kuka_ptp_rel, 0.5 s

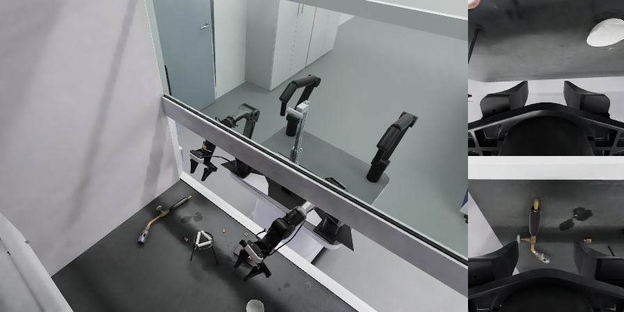R joints 3 75 -66 0 52 0, 337 -282 152, 58 2 -81, -4 100 0, 70. L joints -12 107 -84 4 17 -5, 531 183 121, 81 -16 -57, 19 98 0, 54. Camera 889 480 1155, -53 -50 -69, -69 73 0

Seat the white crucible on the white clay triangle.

R: GRIP(70.1)
L: PTP_REL {A1 9.06, A2 1.89, A3 10.46, A4 0.69, A5 -15.80, A6 0.01}
L: GRIP(85.4)
